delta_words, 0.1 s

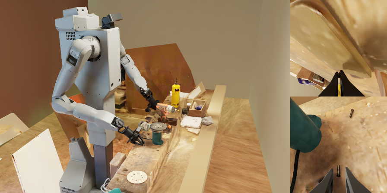R -19 928 1598, 78 61 -13, -38 31 -87, 18. L 117 905 2133, 53 84 16, -67 29 69, 3. Camera 944, 0 34 94, 100 0 0

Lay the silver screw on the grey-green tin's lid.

R right 0 open 1 L right 1 cw 1 close 3
